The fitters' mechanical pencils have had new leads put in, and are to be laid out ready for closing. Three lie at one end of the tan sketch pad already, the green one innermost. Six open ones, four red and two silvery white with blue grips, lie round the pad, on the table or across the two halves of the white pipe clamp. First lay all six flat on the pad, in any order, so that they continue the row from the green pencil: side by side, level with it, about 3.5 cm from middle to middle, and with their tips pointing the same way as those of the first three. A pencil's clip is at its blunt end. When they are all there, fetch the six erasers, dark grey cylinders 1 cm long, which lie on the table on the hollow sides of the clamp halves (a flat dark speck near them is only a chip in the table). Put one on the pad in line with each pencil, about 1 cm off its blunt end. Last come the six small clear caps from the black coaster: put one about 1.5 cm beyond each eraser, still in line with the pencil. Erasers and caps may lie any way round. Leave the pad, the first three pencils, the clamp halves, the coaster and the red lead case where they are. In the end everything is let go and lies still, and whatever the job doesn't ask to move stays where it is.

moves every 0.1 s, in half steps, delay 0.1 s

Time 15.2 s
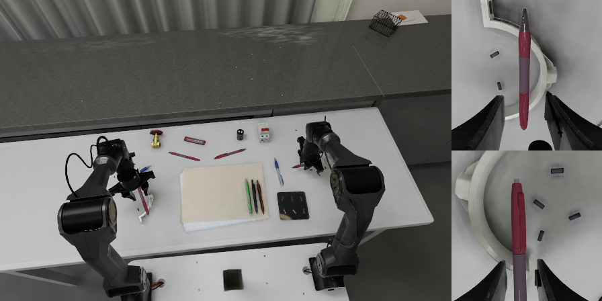C558 R569730371500600500536500407021 L423721342506599488590500544034

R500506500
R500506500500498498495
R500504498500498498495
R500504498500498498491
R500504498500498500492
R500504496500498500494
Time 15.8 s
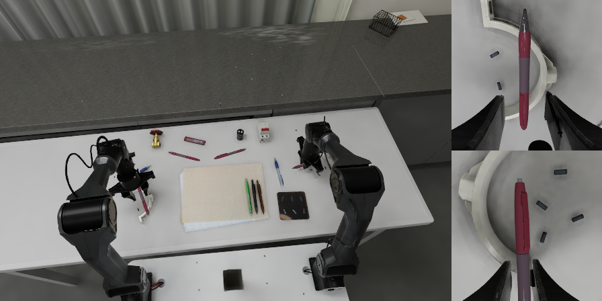C558 R569730371500600501536501407010 L423721342506599488590500544034

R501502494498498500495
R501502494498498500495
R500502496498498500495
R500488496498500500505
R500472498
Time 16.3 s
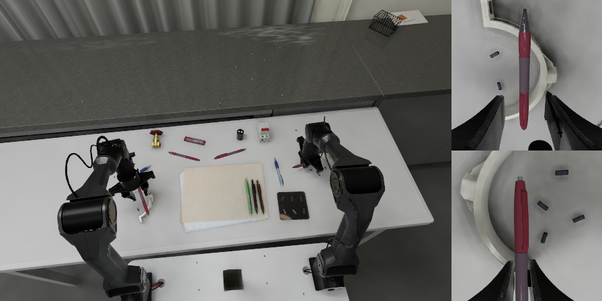C558 R569730371500600501537501407009 L423721342506599488590500544034

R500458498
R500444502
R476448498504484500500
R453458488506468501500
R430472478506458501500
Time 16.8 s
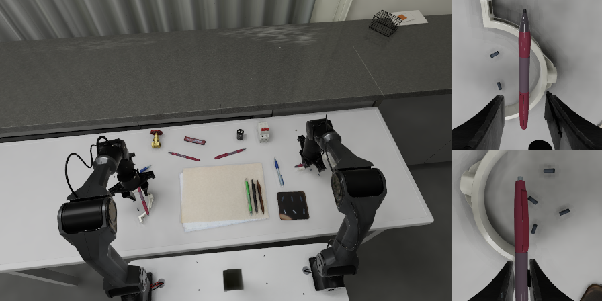C558 R568726369501600498540498408009 L423721342506599488590500544034

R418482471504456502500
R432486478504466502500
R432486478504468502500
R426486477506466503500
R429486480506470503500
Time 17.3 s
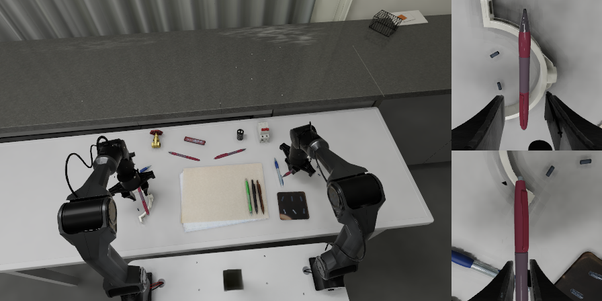C558 R555724362502600497563497423009 L423721342506599488590500544034

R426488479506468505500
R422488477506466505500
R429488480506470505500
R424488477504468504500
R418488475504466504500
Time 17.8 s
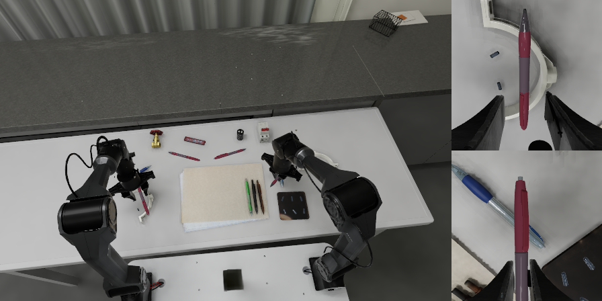C558 R540724355502600498581497442009 L423721342506599488590500544034

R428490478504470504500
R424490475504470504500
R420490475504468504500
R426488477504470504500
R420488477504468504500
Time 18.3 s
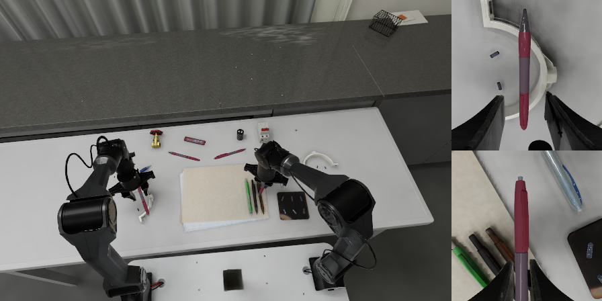C558 R528724349502600499592497460009 L423721342506599488590500544034

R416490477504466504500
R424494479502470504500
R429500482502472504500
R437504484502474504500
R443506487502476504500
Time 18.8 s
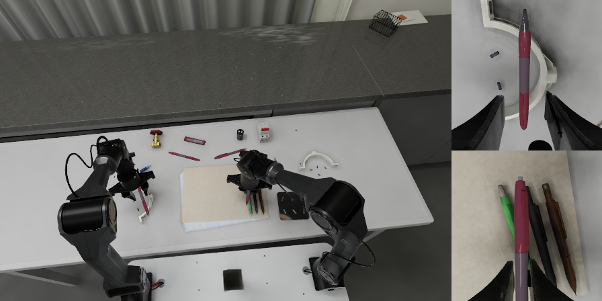C558 R515724343502600500598498482009 L423721342506599488590500544034

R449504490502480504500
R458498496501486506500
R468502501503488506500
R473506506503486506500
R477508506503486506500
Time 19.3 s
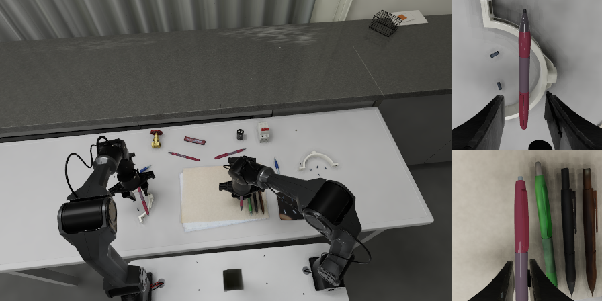C558 R509727340503600500600497495009 L423721342506599488590500544034

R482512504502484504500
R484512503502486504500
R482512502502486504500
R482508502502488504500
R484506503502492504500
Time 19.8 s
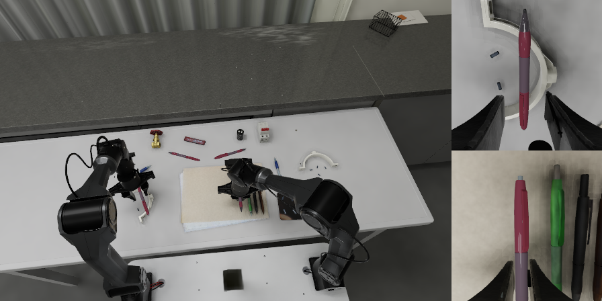C558 R508729340502600500600498505009 L423721342506599488590500544034

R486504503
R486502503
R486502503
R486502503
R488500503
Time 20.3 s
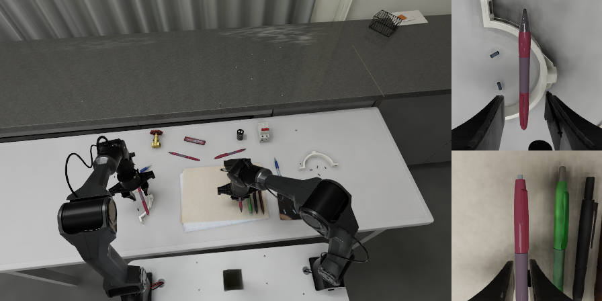C558 R507730340502600501600498507009 L423721342506599488590500544034

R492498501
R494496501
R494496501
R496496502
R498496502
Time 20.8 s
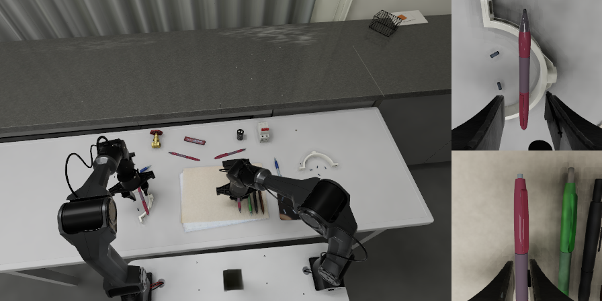C558 R507730340501600501600499508009 L423721342506599488590500544034

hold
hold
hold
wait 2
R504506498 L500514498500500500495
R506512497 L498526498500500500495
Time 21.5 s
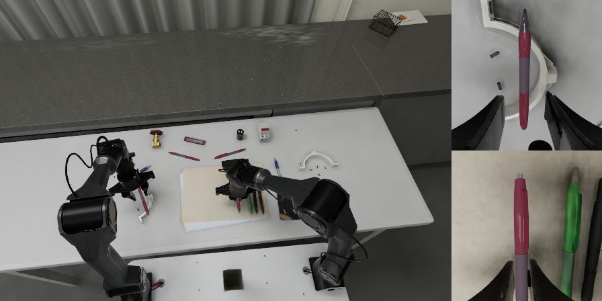C558 R506730340500600501600500508009 L423721342506599488590500544033

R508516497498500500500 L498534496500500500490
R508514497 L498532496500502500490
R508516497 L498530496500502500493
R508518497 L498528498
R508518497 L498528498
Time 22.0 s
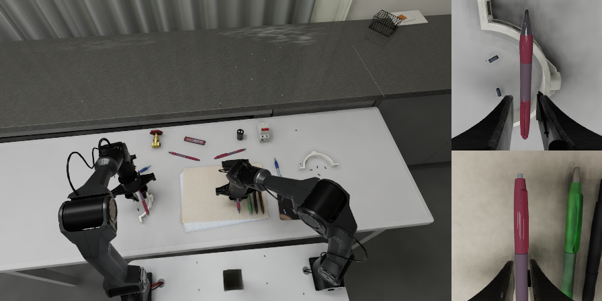C558 R506731340500600501600500508009 L423725342505599488590500544020

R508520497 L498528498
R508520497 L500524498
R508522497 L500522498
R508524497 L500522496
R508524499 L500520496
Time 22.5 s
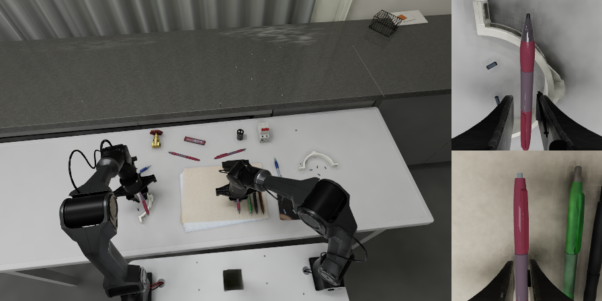C558 R506731340499600501600501508009 L422728342505599488590500544020

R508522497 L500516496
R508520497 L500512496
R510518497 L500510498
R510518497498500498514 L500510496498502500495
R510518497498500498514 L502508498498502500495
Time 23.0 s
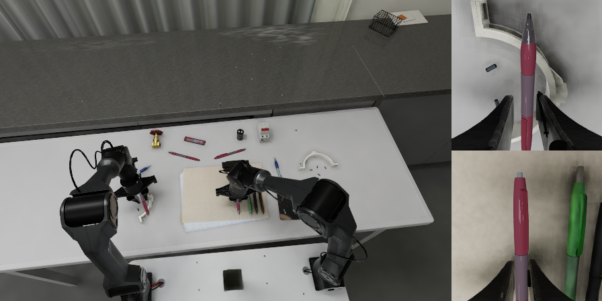C558 R506733340499600501600501508011 L422729342505599488590501543019

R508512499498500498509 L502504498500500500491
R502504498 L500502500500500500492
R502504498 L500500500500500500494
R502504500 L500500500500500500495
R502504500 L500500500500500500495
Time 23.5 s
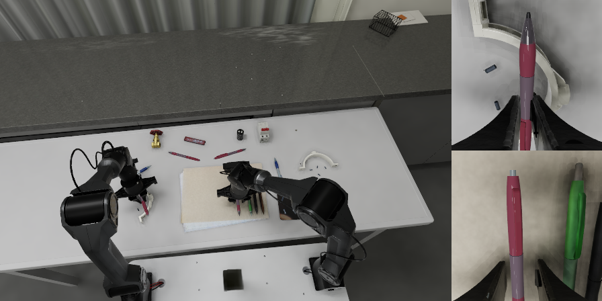C558 R507734340500600501600500508021 L422730341505599487590501543009

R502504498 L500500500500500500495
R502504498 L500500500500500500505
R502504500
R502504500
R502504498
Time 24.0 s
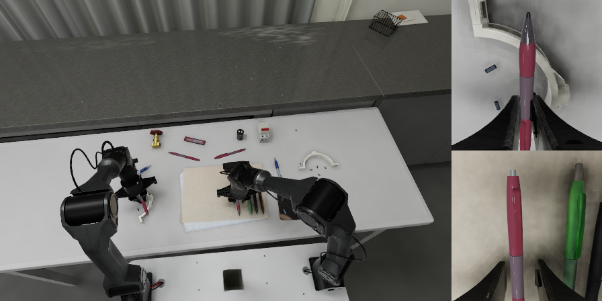C558 R507734340500600501600500508021 L422730341505599487590501543009

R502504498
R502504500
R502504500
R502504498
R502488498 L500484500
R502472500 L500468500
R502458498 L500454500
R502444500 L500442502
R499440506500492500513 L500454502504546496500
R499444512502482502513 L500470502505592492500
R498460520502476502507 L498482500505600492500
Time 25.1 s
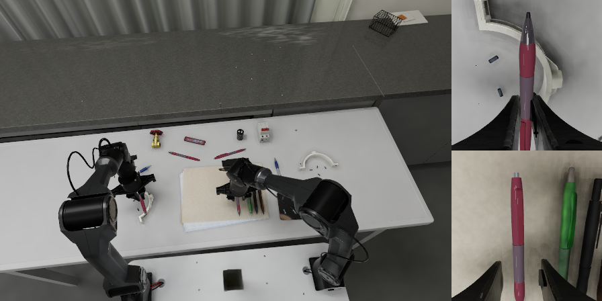C558 R506728340501600500599499511031 L422724341505599487594499533009

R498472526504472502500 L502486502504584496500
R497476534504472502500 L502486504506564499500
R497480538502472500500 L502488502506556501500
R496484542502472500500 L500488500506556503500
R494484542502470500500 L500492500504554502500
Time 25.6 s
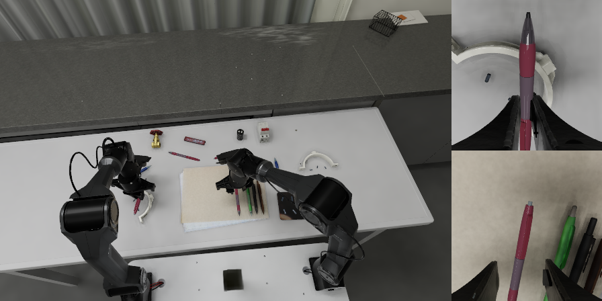C558 R506725348499600501595500531034 L422723341502599488597495477009

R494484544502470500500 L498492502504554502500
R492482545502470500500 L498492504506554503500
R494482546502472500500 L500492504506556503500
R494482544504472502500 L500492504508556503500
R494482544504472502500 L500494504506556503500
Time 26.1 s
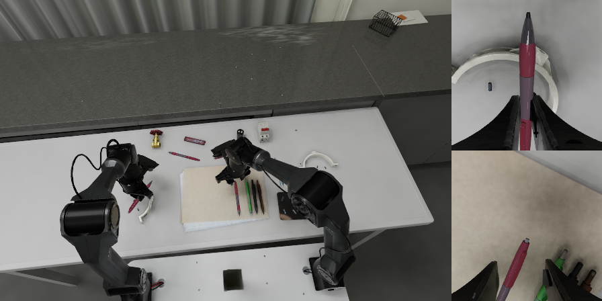C558 R505725356499600501587500549034 L422723340499599489584495447009

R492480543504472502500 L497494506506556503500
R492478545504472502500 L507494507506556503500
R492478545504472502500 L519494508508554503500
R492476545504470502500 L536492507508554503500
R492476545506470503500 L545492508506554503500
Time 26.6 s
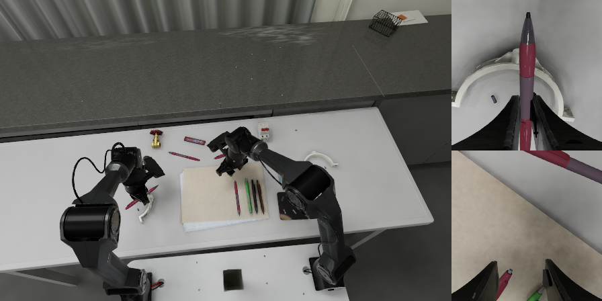C558 R503725366499600502576499565034 L424723340496600492559496420009

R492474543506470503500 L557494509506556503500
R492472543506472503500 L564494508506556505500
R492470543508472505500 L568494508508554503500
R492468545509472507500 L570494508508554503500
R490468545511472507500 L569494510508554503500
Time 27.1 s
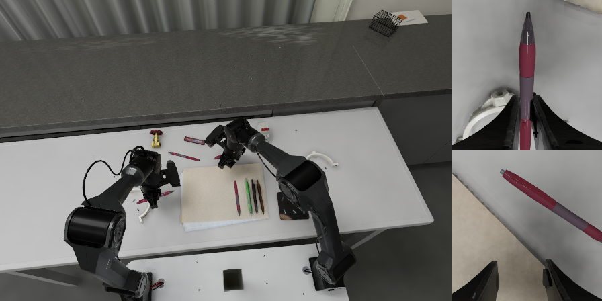C558 R502726376498600505559497581034 L437723340493600496523497403009

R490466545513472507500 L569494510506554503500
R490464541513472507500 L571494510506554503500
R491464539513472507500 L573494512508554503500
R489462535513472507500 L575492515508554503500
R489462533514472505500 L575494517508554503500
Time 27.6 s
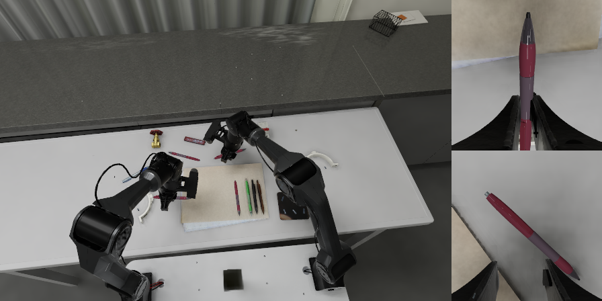C558 R501726385495599509541494591034 L451723339491600500486498401009

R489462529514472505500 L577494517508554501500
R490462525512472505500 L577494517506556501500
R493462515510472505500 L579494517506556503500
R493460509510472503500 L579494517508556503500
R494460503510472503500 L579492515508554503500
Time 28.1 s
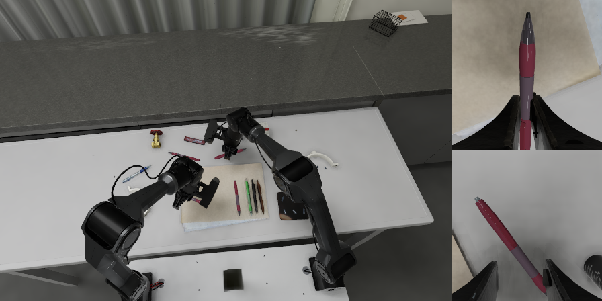C558 R501727389493599512522490597034 L465723340491600504451499413009

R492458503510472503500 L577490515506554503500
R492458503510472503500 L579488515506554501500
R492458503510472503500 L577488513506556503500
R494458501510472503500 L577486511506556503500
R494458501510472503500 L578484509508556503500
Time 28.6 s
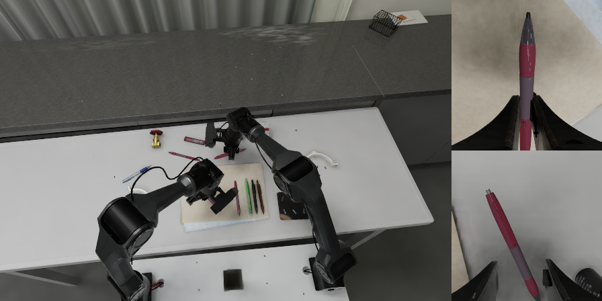C558 R500727389493599513501487599034 L480724341492599508422499437009

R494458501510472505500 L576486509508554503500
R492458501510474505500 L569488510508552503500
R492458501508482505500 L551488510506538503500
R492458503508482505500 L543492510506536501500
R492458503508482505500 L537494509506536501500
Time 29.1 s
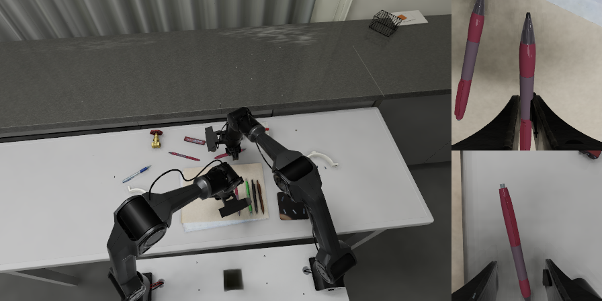C558 R500727389492599514485485598034 L491725341493599511408498461009

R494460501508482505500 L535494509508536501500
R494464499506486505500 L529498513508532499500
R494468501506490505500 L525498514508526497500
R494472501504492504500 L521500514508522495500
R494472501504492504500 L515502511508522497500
